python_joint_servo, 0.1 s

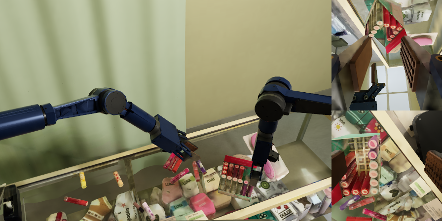R joints 7 49 -89 -76 -80 -8, 468 -243 163, -2 0 -100, -94 34 2, 74. L joints -3 65 -66 54 -41 43, 515 -56 217, 13 -65 -74, 99 14 6, 29. Camera -120 30 936, 76 0 -65, -1 -100 -2
right.servo_j([0.123, 0.854, -1.548, -1.325, -1.388, -0.145])
right.gripper.move(0.074)
left.servo_j([-0.047, 1.130, -1.143, 0.934, -0.722, 0.743])
left.gripper.move(0.029)

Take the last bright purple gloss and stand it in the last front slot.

right.servo_j([0.185, 0.819, -1.597, -1.280, -1.416, -0.120])
right.gripper.move(0.075)
left.gripper.move(0.030)
